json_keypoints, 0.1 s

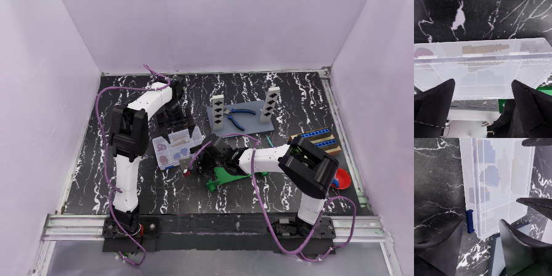R 273 61 46, 38 65 -65, 73 22 65, 53. L 347 151 54, -11 -4 -99, 29 -96 1, 82. Camera -186 13 939, 51 2 -86, 1 -100 -2
{"right": {"points": [227.1, -17.1, 124.9, 246.5, 53.0, 22.8, 299.6, 69.2, 70.0]}, "left": {"points": [360.0, 155.7, 173.4, 362.0, 102.1, 54.5, 332.5, 200.2, 53.8]}}

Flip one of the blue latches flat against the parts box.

{"right": {"points": [234.9, -14.9, 130.8, 253.6, 54.8, 28.2, 306.7, 71.8, 75.4]}, "left": {"points": [357.9, 156.9, 166.6, 359.5, 103.2, 47.5, 330.1, 202.1, 47.3]}}
